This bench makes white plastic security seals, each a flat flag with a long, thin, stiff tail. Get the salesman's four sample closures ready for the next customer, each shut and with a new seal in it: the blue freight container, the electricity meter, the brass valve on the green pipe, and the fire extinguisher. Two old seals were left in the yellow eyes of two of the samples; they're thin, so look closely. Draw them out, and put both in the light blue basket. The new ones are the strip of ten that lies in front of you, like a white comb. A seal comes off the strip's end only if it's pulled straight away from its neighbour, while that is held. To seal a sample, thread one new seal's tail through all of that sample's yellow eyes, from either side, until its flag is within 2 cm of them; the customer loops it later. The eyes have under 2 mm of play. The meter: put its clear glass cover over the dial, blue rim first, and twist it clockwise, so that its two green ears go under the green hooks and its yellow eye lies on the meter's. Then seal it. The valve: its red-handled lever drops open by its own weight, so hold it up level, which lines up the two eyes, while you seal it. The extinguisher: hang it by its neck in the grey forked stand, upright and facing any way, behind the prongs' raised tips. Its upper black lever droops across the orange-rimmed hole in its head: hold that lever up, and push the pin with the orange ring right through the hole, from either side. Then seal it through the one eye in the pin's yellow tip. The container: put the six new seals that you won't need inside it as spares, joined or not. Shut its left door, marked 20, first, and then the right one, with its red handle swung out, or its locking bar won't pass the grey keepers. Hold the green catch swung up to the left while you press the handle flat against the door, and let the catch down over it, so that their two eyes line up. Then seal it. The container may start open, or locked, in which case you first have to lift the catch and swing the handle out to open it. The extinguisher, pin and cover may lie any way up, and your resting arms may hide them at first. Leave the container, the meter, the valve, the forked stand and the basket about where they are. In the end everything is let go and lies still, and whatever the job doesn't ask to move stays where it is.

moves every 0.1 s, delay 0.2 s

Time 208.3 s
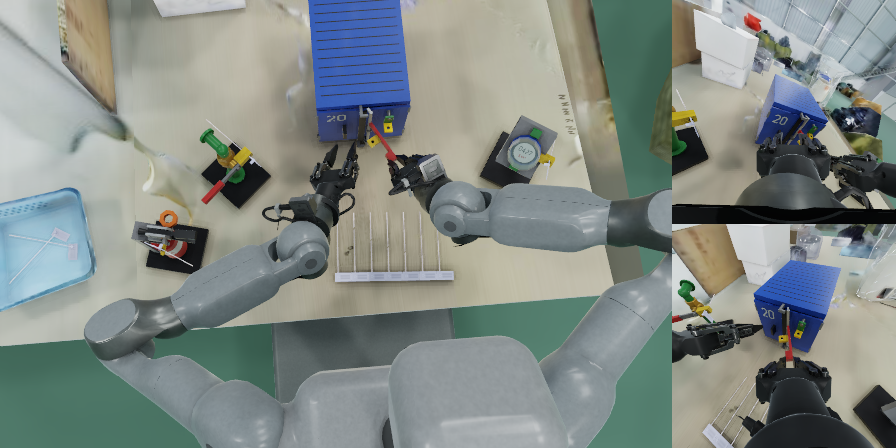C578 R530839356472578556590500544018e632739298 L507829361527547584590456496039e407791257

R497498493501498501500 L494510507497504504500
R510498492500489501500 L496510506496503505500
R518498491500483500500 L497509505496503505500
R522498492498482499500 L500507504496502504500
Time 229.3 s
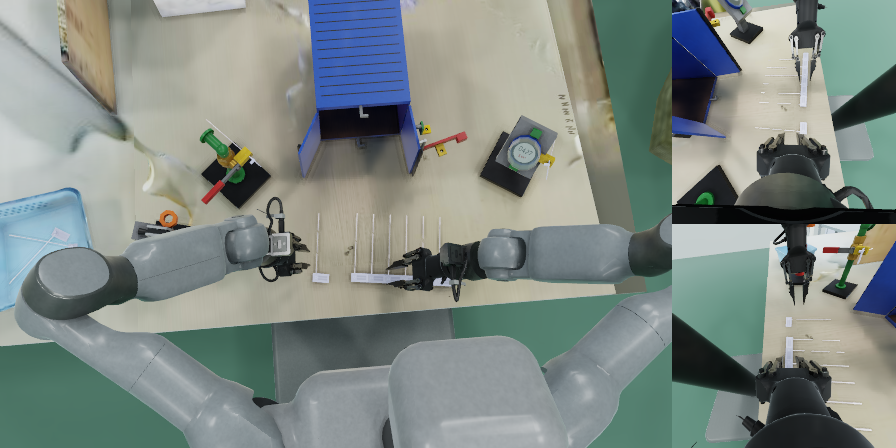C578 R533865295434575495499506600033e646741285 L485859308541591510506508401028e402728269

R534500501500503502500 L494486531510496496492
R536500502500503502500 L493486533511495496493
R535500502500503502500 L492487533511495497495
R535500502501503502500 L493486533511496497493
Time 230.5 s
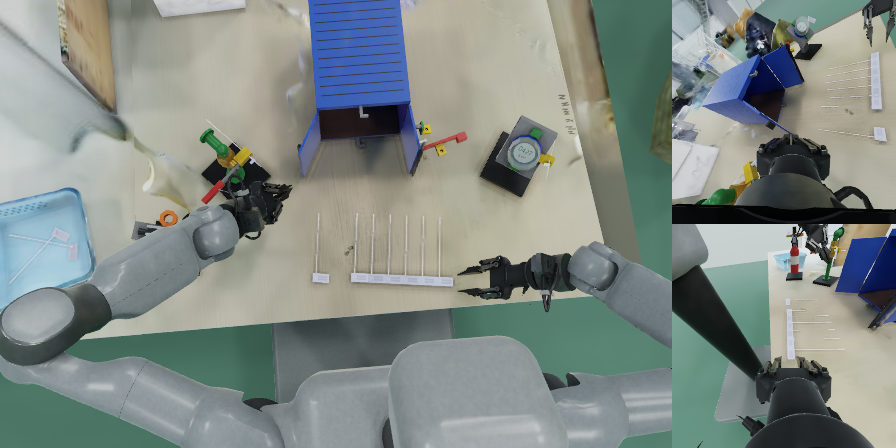C578 R571865292428569499505506600037e665748240 L477843344546572553525546415004e393735256

R501499502 L495494516505497499500
L497496511504499499500
L498496510503499499500
L498497509503498499500
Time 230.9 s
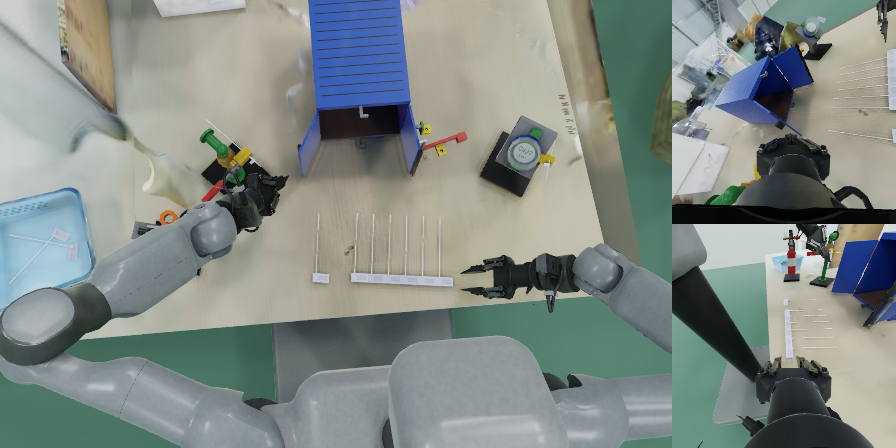C578 R571865292428569500506506600037e666749237 L475841349545568558528551419000e393735256

L498497509503499499500
L498498507502499499500
L498497508502499499500
L499497507
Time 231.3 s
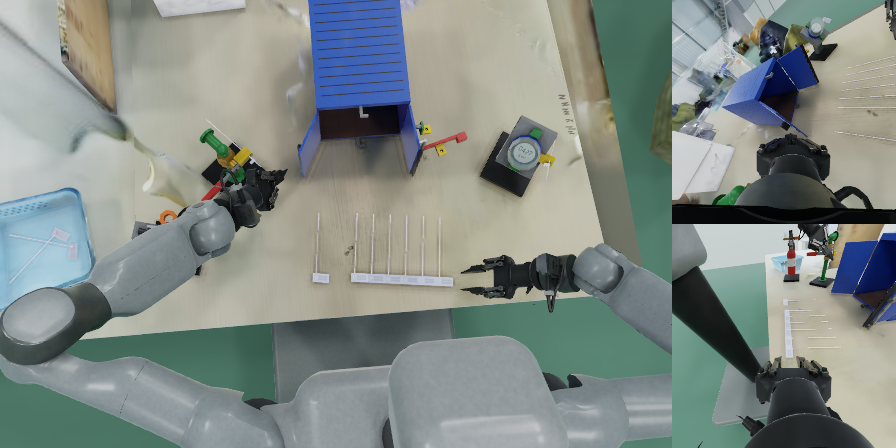C578 R571865292428569500506506600037e666749237 L474840352545565561530553421000e393736256

L499499504e499505498
Le499505498
hold
hold
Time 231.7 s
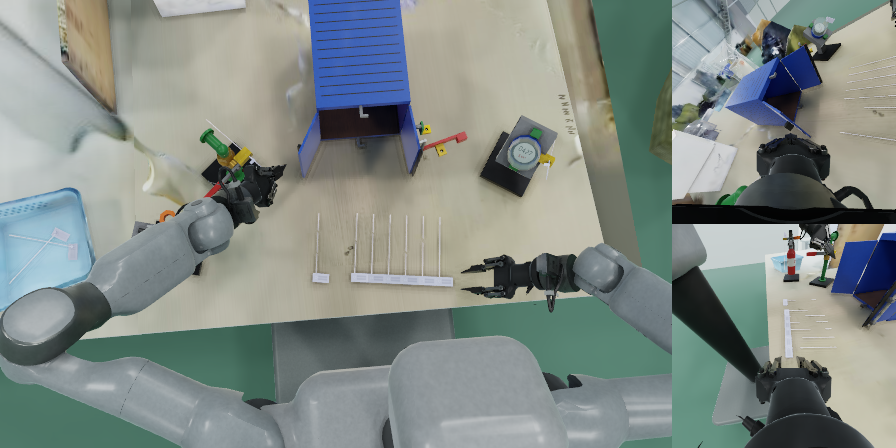C578 R571865293428569500506506600037e666749238 L474839353545564562531554422000e393737255

hold
R491508501
R483516501
R485519492498497499500
R489517489497497498500
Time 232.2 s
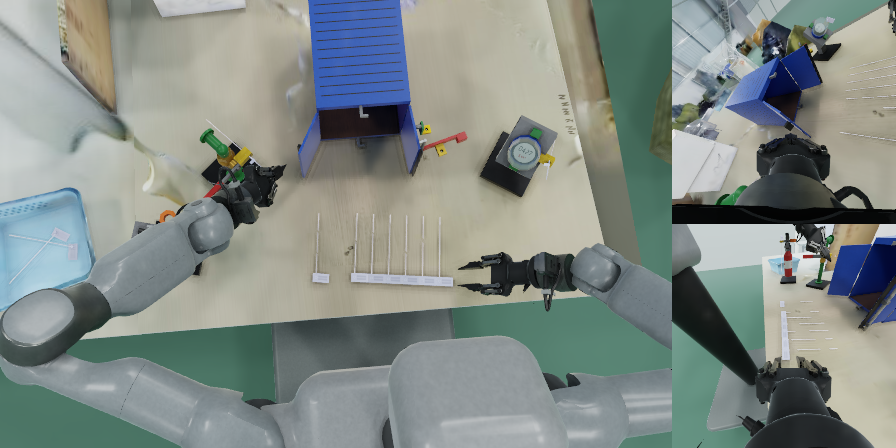C578 R568867295427568503508504600037e664746245 L474839353545564562531554422000e393737255

R491513494
R490510496
R494507497500499500462
R498503497500499500462
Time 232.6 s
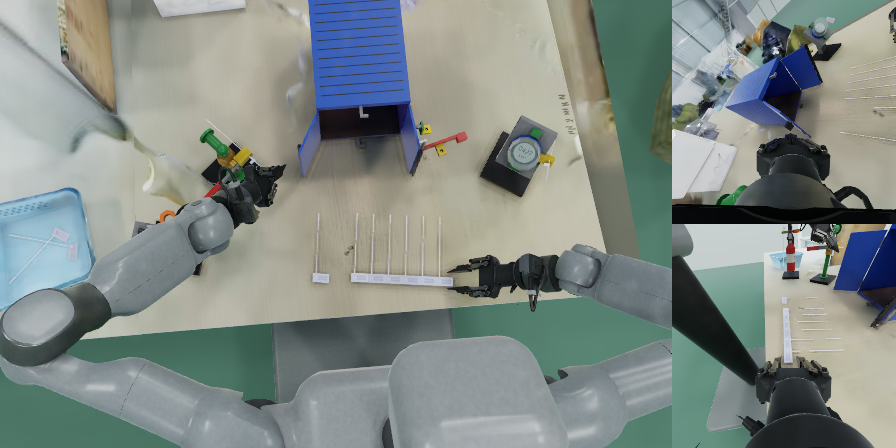C578 R564872293428569501506506600037e660743260 L474839353545564562531554422000e393737255

R500501498500500500474
R500501499500500500482
R500501499500500500482
R500500499499500500482
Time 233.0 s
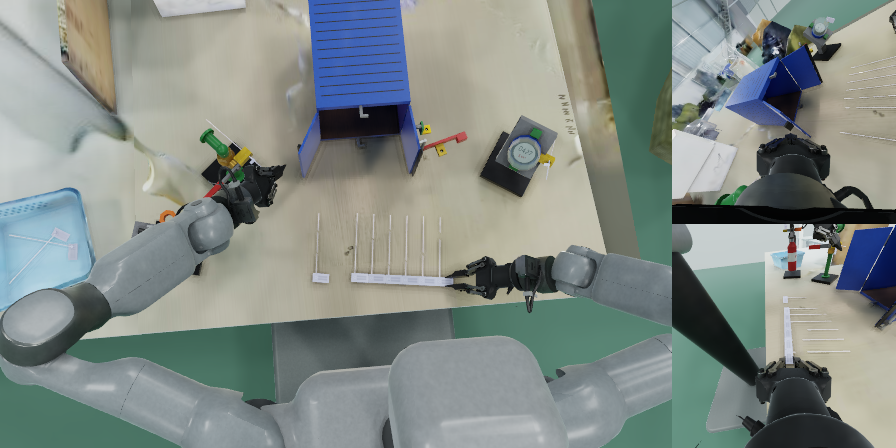C578 R563873293428569500505505600019e660743262 L474839353545564562531554422000e393737255

R500494499
R500489500
R499474500
R499463501
R496471506502502502490
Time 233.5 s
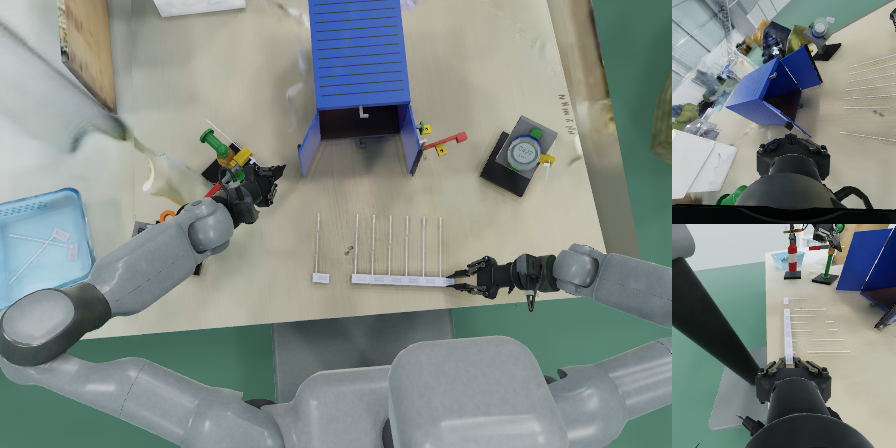C578 R564869291429570497504508600019e662743256 L474839353545564562531554422000e393737255

R494485509503503503490
R498498501
hold
hold
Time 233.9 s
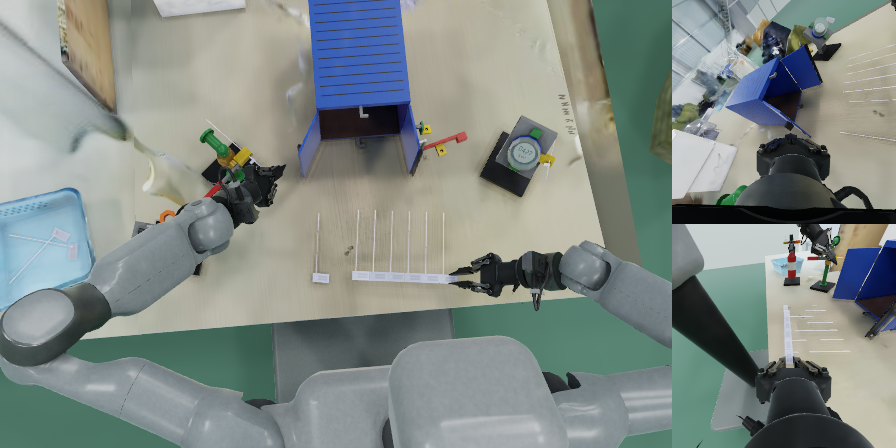C578 R563861293428569500506506600019e665746243 L474839353545564562531554422000e393737255

hold
hold
hold
hold
hold
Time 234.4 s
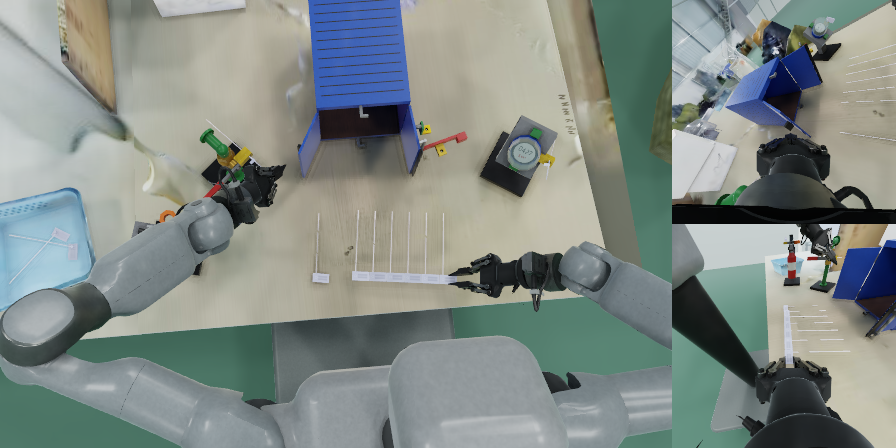C578 R563862293428569500506506600019e665746244 L474839353545564562531554422000e393737255

hold
R489496510501504500490
R477492519503509500490
R471491519504510500490
R481494508502505501490
R482495507501505501490
R477494518502510500490
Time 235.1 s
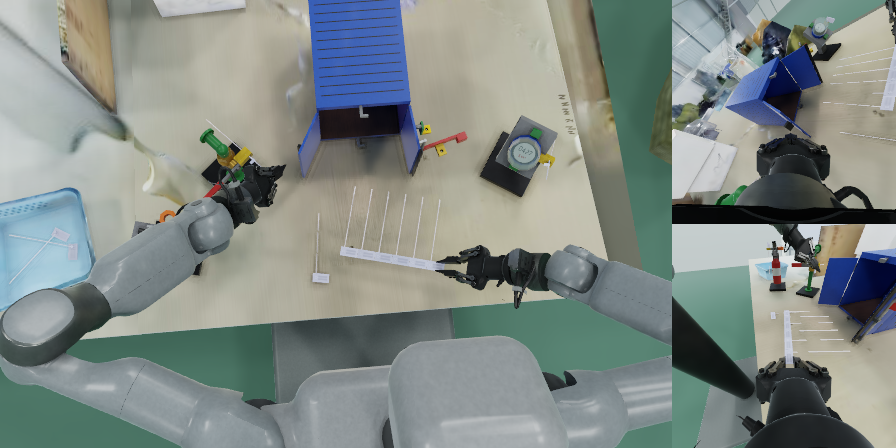C578 R555859300428568512518502598019e663743251 L474839353545564562531554422000e393737255

R472492515502510500490
R469494509500510501490
R466496508498513502490
R465498501495514502490
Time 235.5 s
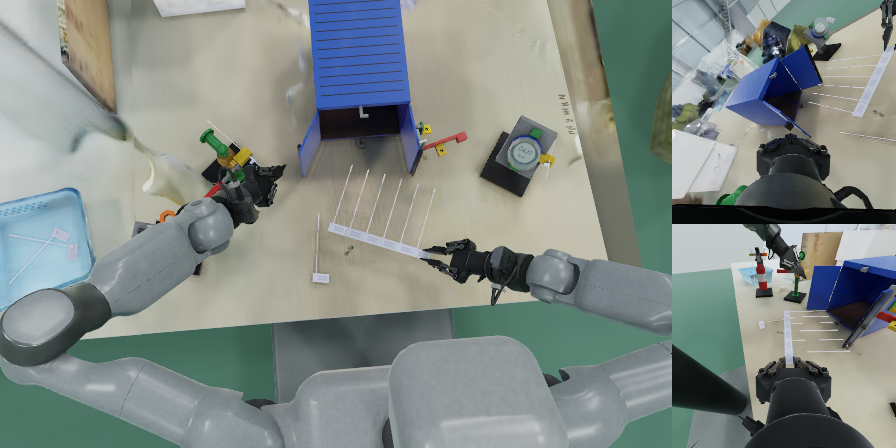C578 R546856308431567527536499593019e659742262 L474839353545564562531554422000e393737255

R466500493493513503490
R469501490492513503490
R472501490491513502490
R473498492491514501490
